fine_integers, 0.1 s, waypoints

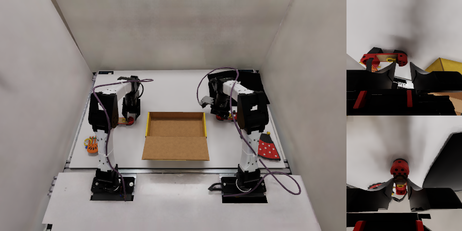R 383 -275 37, -1 -6 -100, 98 -20 0, 35. L 364 270 38, -2 22 -98, 7 -97 -22, 45. Camera -209 2 946, 54 2 -84, 1 -100 -2
38253,-27480,3703,24048,19641,-728,3499,36373,27035,3834,-29205,-1068,216,4514

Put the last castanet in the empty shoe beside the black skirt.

38526,-27478,3174,24034,19628,-352,3234,36279,26990,3756,-29229,-988,268,3972
